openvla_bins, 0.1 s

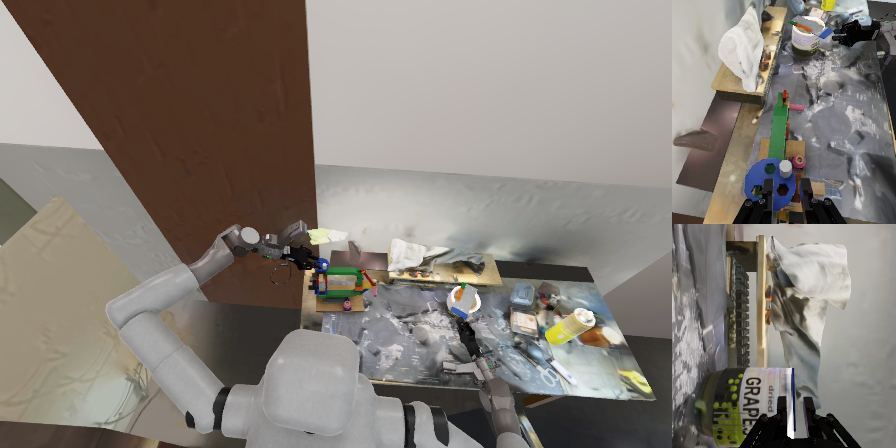R 466 365 1112, -19 -75 64, 2 -65 -76, 15. L -71 132 1037, 80 32 51, 11 75 -65, 24. Camera 1193, 2 -65 -76

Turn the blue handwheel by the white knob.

128 129 127 128 128 128 57 128 128 128 128 128 128 92
